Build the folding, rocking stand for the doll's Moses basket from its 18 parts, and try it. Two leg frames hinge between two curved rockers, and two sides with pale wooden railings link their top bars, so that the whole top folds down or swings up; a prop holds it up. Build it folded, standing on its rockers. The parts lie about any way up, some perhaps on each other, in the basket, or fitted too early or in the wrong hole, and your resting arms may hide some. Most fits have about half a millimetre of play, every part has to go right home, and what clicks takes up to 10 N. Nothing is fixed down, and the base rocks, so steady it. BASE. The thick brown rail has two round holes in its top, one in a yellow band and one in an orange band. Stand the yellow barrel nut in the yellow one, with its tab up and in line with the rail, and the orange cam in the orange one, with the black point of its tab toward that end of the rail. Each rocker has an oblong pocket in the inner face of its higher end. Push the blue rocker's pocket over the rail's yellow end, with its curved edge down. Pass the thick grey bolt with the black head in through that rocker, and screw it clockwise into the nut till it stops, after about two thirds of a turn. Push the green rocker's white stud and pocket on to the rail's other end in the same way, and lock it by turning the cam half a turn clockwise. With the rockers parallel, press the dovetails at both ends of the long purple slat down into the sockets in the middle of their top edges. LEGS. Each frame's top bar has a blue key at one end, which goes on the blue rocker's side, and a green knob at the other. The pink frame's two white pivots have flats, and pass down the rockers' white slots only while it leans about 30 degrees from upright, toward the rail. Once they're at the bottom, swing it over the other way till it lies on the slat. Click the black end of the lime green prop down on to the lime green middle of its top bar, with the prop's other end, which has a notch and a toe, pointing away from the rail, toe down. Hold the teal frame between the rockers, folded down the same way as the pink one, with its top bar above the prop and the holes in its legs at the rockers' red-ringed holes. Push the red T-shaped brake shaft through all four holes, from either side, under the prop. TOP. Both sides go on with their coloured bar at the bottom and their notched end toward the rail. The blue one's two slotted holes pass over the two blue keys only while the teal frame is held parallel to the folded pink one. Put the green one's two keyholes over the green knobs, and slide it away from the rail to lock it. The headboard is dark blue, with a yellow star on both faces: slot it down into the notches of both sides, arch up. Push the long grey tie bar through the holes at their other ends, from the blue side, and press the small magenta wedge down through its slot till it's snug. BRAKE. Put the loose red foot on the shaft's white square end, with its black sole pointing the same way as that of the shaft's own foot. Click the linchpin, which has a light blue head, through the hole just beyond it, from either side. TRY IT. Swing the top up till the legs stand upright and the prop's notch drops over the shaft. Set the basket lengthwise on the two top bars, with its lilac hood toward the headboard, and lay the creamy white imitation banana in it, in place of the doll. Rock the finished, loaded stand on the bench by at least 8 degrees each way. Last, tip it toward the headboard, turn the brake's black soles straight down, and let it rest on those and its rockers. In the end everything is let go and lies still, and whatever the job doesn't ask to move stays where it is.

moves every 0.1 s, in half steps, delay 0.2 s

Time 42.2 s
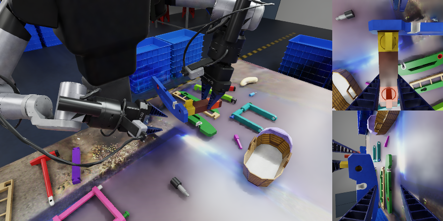C537 R497609375585547524462586466049e375574367 L530597385476597489460500592032e553527455

R514526429453504542500
R513524426451506542500
R513526426451506545500
R513528426452506546500
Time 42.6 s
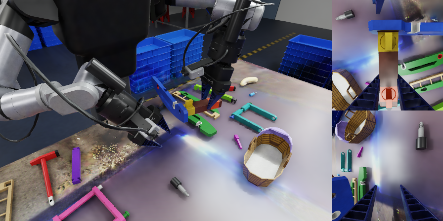C537 R499615361567575500438556445049e390571356 L530597385476597489460500592032e553527455

R513528423451508545500e623484496
R509524438461506536500e596488505
R507518457473504527500
R501510473486504514500
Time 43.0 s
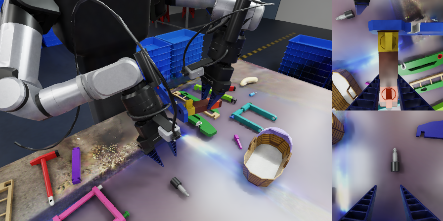C537 R501621346540586470424513436049e412567352 L530597385476597489460500592032e553527455

R501504493496500505500
R497502497
hold
hold
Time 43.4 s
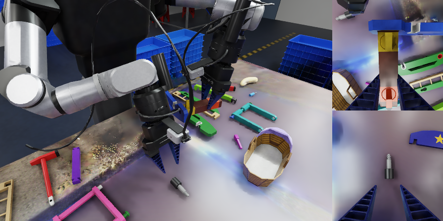C537 R502622342532587462423501437049e420566353 L530597385476597489460500592032e553527455

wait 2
R503516490
R508532483
R511540480
R511540483
R511538483
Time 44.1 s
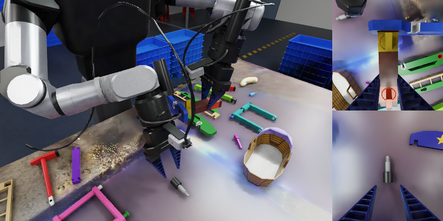C537 R503626339532587461423500437049e420566354 L530597385476597489460500592032e553527455

R511536486
R509526492
R505514497
R503504500500500500460
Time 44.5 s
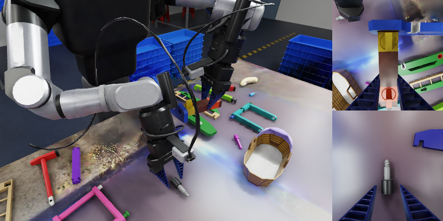C537 R505633336532587462423500437049e421567355 L530597385476597489460500592032e553527455

R503502500500500500460
R502500501500500500465
R502500501500500500477
R502500501498500499477
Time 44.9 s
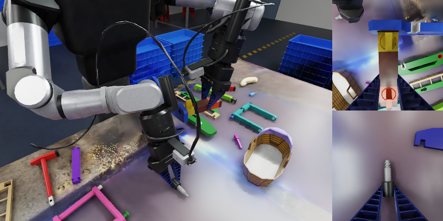C537 R505635335531587461422500437024e421568355 L530597385476597489460500592032e553527455

R502500501498500499477
R502500504
hold
hold
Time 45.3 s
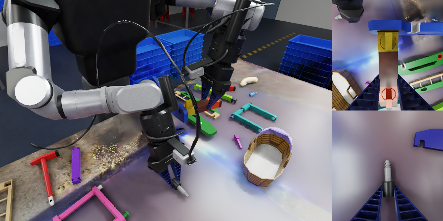C537 R505635335531587461422500437024e421568356 L530597385476597489460500592032e553527455

hold
hold
R500478500
R500456500
R479438481504496498490
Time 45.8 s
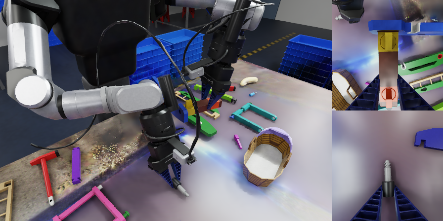C537 R505634336531587461423499437024e420567354 L530597385476597489460500592032e553527455

R457434468507490498490
R440418470514476496490
R438406491525462492490
R446404500529456490490
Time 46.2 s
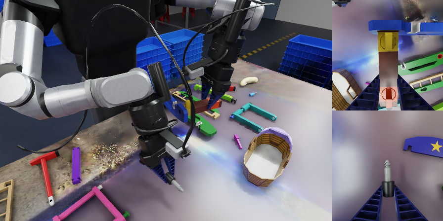C537 R499623333534588468427503431024e414563349 L530597385476597489460500592032e553527455

R454414512530454491490e438464478
R466424526533452491490e463474488
R469432532536452490490
R480442541536450490490
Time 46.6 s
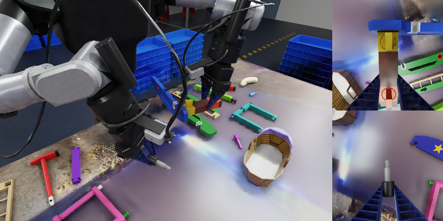C537 R488605337544590503456524414024e399554342 L530597385476597489460500592032e553527455

R490446548536450490490
R501458562539448490490
R509468572539448490490
R530492588537450492490e586490505
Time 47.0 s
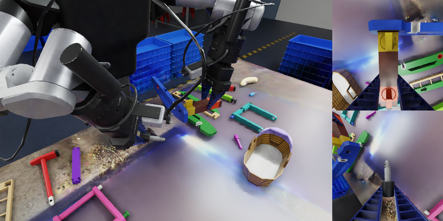C537 R484594348541580543493550413024e402551341 L530597385476597489460500592032e553527455

R545510600535450492490e604490517
R544526576520468498490
R540532553510486500490
R522520523
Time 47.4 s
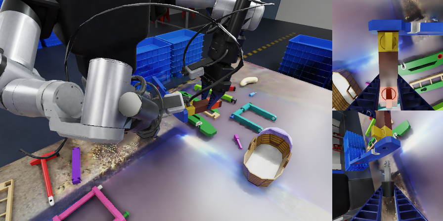C537 R491593367525564573526569432024e419550343 L530597385476597489460500592032e553527455

R508506506
R501498496
hold
hold
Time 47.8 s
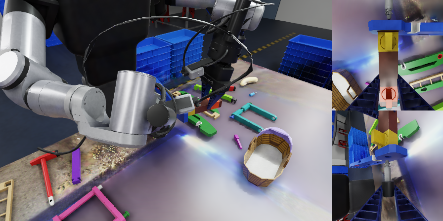C537 R495597372521561576528571435024e426551345 L530597385476597489460500592032e553527455

hold
R504500498499502502490
R509500502
R512500504497500503490
R512502504e509480495
R511500506e506478492
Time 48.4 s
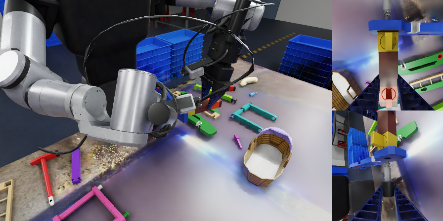C537 R496597372522562575527570434024e426550345 L530597385476597489460500592032e553527455

R506504499
R506502502
R507500503
R509500505
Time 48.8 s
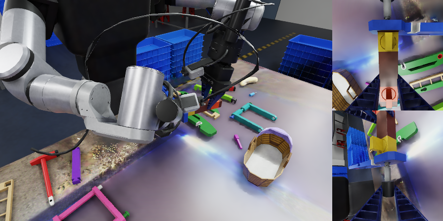C537 R498597373521563575527570434024e428548345 L530597385476597489460500592032e553527455

R511500506
R512500504e505484497
R512502504e507482495
R510502503
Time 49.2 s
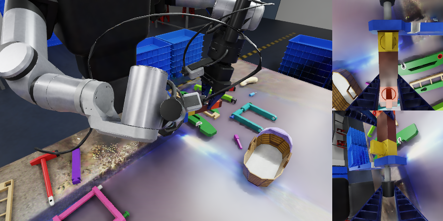C537 R499597374521563575527570434024e430547345 L530597385476597489460500592032e553527455

R510502503
R513500506
R512500504
R512500504
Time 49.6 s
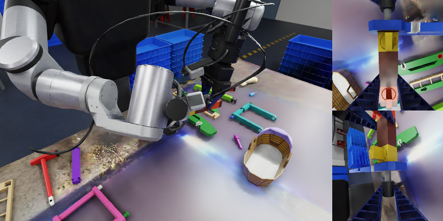C537 R502597374521563575527570434024e432545345 L530597385476597489460500592032e553527455

R512500504
R512500504
R512500504
R512502504e507488498
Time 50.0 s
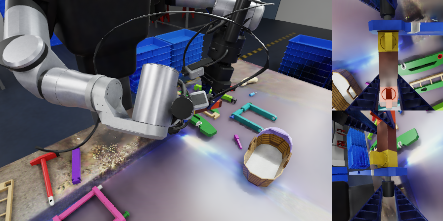C537 R504597375521563575527570434024e434544346 L530597385476597489460500592032e553527455

R506502502e503488497
hold
hold
hold
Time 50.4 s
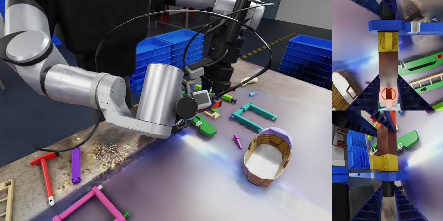C537 R505597376520563575527570434024e435543347 L530597385476597490460500592032e553527455

hold
R501500498500502500516
R501500498500502500516
R500500500500500500513
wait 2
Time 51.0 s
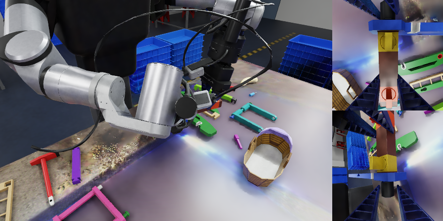C537 R505597376521563575526570434038e434543346 L530597385476597490460500592032e553527455

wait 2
R502498501506514487500
R504498501511528473500
R497500500513534467500
R498496506513532467500
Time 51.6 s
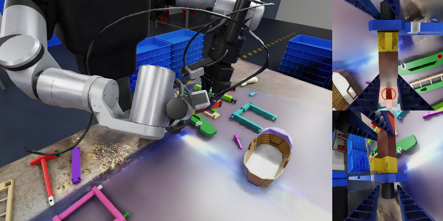C537 R506597375534558574526570433038e425547345 L530597385476597490460500592032e553527455

R497496503515532468500
R499496502515532468500
R497496500513532467500
R499496502513534467500
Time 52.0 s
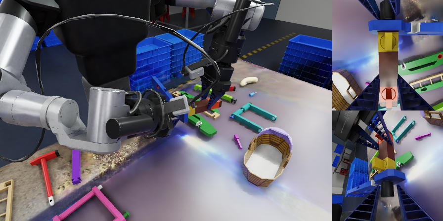C537 R507596376560542569527570434038e405557344 L530597385476597489460500592032e553527455

R500496500515534468500
R497496500515534468500e438570581
R498496499515534468500e451572596
R498496496516534467500
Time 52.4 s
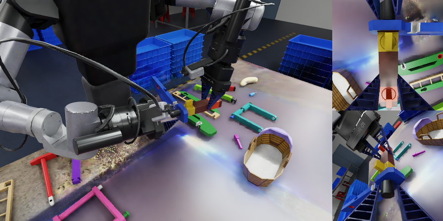C537 R507596375582519554528570434038e389569355 L530597385476597489460500592032e553527455

R499496494511520480463
R498500496504508495463
R501496493500502500476
R501496496500502500477
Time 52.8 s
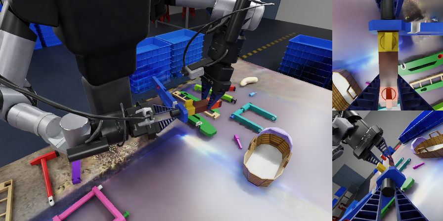C537 R507596376592500540528571435024e383580370 L530597385476597489460500592032e553527455

R501496496500502500477
R501496496498502499477
R501498496
R503498497
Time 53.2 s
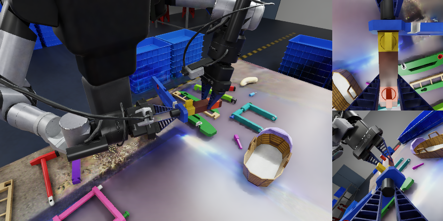C537 R507595376592500540528571435024e382580370 L530597384476597489460500592032e553527455

hold
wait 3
R500498497540500517490
R501498498581500534490
R504502501590498539490
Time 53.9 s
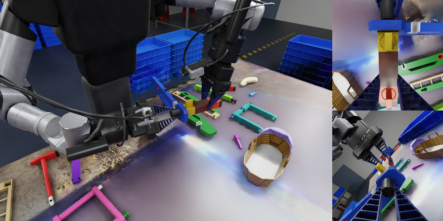C537 R507595375592500539526575439024e383579370 L530597384476597489460501592032e553527455

R507502503590498539490
R506504502591500540490e511500493
R502504501591500540490e507502498 L496500502
R500504500590500539490 L494500501
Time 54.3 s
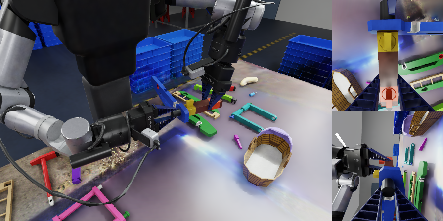C537 R508595376592500539497600508024e384577366 L530597384477597489460501591032e553527455

R500504500590498539490 L494500501
R502506501591498540490 L494500501
R502506501590498541490 L496500502
R500506503590500541490 L496500502
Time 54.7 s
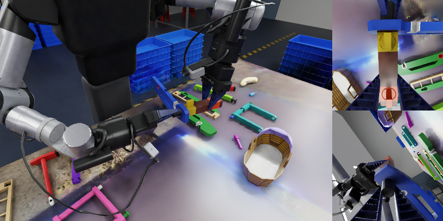C537 R508594376592499539472567568024e385577365 L530597384477597489460501591032e553527455

R500506503590500541490e494500501 L494500501
R499508504591498540490e495500503 L494500501
R500506503590500539490 L496498499
R499506504572500532490 L496498499
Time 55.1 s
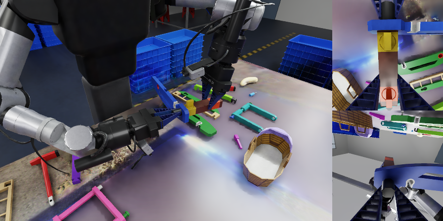C537 R508594375592499539461499592024e384575363 L530597385477597490460500592032e553527455

R499506504555498524490 L496498499
R499504504549498522490 L494498498
R500500500500500500490 L494498498
R500500500500500500490 L496498499
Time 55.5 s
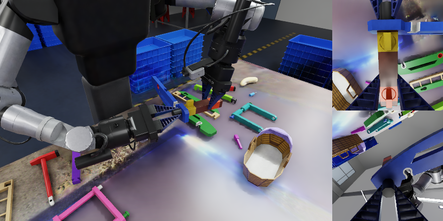C537 R508595375592499539465454582024e383574362 L530597385477597490460500592032e553527455

R500500500513500506490 L496498499
R499502502507500503490 L496500499
L496500499
L496500499
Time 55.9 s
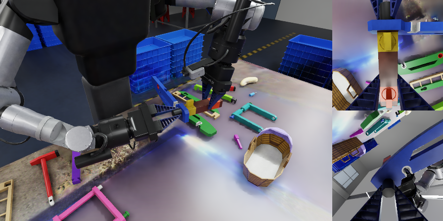C537 R509594375592499539466450580024e383573361 L530597385477597490460500592032e553527455

R499502502500500500516 L496500499
R499502502500500500516 L496500499
R499502502500498500513 L496500499
R498502506
R499504504 L503498497
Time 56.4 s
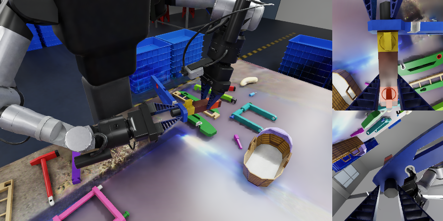C537 R509594375592499538466450580037e383573361 L529597385476597490460500592032e553527455

R499504504
hold
R499502504499498502500
R496504505499496502500
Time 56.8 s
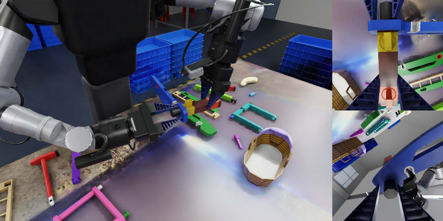C537 R509594375592499539466450580038e383573361 L529597385476597490460500592032e553527455

R497504503499496502463
R500504500499498502463
R498502499499500502476e498504506
R498502499500500500478e498506506
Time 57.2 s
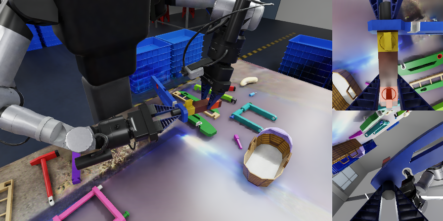C537 R508595376591500541465450579024e383573360 L530597385476597490460500592032e553527455

R498500499500500500478
R500502500502500501478
R500502500
hold
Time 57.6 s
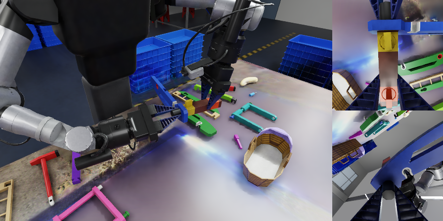C537 R508595376591500541464450579024e383573361 L530597385476597490460500592032e553527455

hold
hold
R500500500519500508490
R503500500539500518490
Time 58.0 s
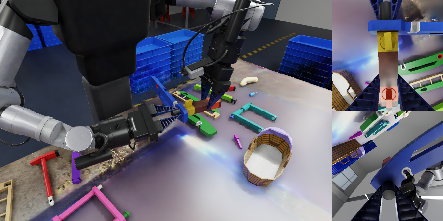C537 R508595376591500541465450579024e383573360 L530597385476597490460500592032e553527455

R500500500500500500490
R500500500500500500490
R501500498512500504490
R500500500506500502490
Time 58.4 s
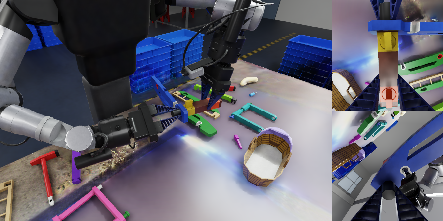C537 R508595376591500541467441574024e383572360 L530597385476597490460500592032e553527455

hold
hold
R500500500502500501516
R500500500502500501516
R500500500500500500514
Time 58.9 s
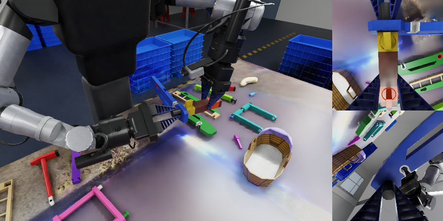C537 R508595376591500541468438571024e383572360 L530597385476597490460500592032e553527455

hold
hold
hold
hold
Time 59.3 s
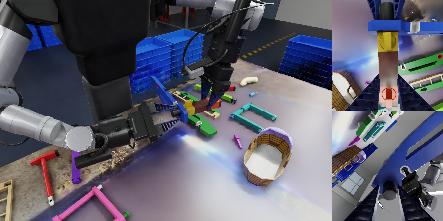C537 R508595376591501541468437571039e383572360 L530597385476597490460500592032e553527455

R479498491
R459498480
R453502475
R458500479e467500519
R476500488e480508522 L503504484498486499490
R493498492 L502508468498470496490
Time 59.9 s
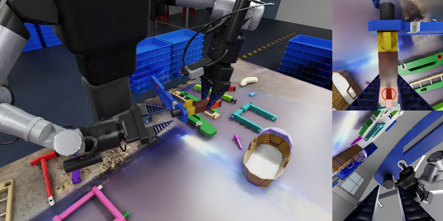C537 R501595373591501541468437571039e378570360 L530597385476597490460500592032e552527455

L502512450495458496490
L499512440493452497490
L499510438490448497490
L496506438490448500490
